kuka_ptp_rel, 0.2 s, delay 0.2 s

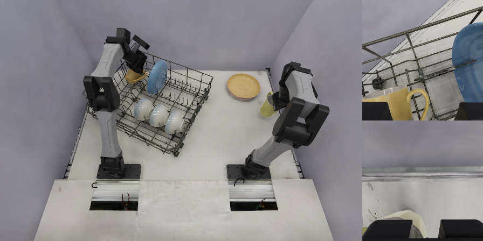R joints -22 94 77 -64 23 66, 279 -450 133, -1 -43 -90, -100 1 0, 4. L joints -3 130 128 -61 20 37, 512 245 148, 41 -35 -84, -70 -72 -4, 25. Camera -191 10 855, 49 0 -87, 0 -100 0

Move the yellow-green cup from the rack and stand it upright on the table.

R: PTP_REL {A1 0.08, A2 -0.13, A3 -0.20, A4 0.21, A5 0.11, A6 -0.11}
R: GRIP(0.0)
L: PTP_REL {A1 -0.06, A2 0.04, A3 0.13, A4 -0.15, A5 0.08, A6 -0.02}
